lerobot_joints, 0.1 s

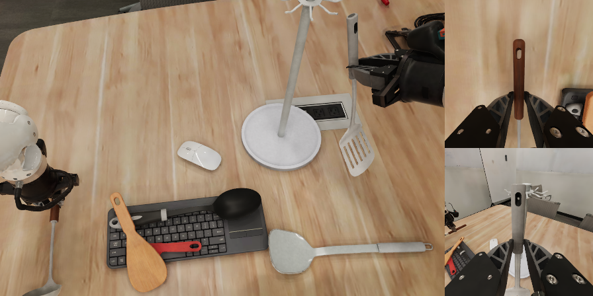R joints -140 1 147 -111 84 30 15, 502 -266 361, 74 50 -45, 57 -82 2, 19. L joints -18 -54 61 -69 -148 50 17, 477 331 63, 0 1 -100, 2 -100 -1, 18. Camera 95 16 800, 54 -8 -84, -14 -99 0
{"right_j1.pos": -140.2, "right_j2.pos": 1.0, "right_j3.pos": 146.6, "right_j4.pos": -110.6, "right_j5.pos": 83.8, "right_j6.pos": 29.9, "right_j7.pos": 14.7, "right_grip.pos": 23, "left_j1.pos": -17.6, "left_j2.pos": -54.0, "left_j3.pos": 60.7, "left_j4.pos": -68.7, "left_j5.pos": -147.6, "left_j6.pos": 50.0, "left_j7.pos": 16.8, "left_grip.pos": 21}

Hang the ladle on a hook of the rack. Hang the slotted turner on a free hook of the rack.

{"right_j1.pos": -140.7, "right_j2.pos": 2.8, "right_j3.pos": 146.2, "right_j4.pos": -109.6, "right_j5.pos": 85.5, "right_j6.pos": 28.6, "right_j7.pos": 13.3, "right_grip.pos": 0, "left_j1.pos": -17.6, "left_j2.pos": -54.0, "left_j3.pos": 60.7, "left_j4.pos": -68.7, "left_j5.pos": -147.6, "left_j6.pos": 50.0, "left_j7.pos": 16.8, "left_grip.pos": 0}
